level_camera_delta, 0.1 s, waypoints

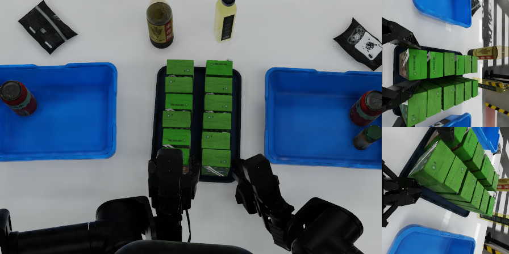R 108 1147 249, -31 69 65, 90 0 43, 0. L -35 1087 249, 3 71 71, 100 0 -4, 65. Camera 1176, 0 96 28, 100 0 0

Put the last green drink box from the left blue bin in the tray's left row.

R502508493498500499500 L499500499501501500506
